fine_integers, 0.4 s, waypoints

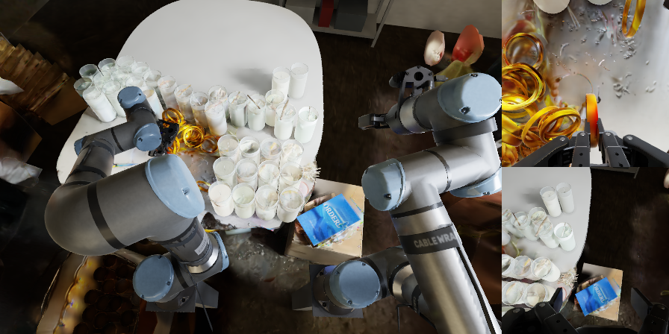R 370 -332 429, 49 1 -87, 0 -100 -1, 88. L 467 356 121, 1 -4 -100, -97 23 -2, 12. Camera -88 -9 1011, 49 3 -87, 3 -100 -2
36986,-33237,42937,-30255,87,-7965,8758,46709,35622,12082,19423,-24461,528,1185

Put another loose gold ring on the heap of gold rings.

36986,-33238,42939,-30255,86,-7966,8760,46947,37913,11713,18995,-24985,17,0
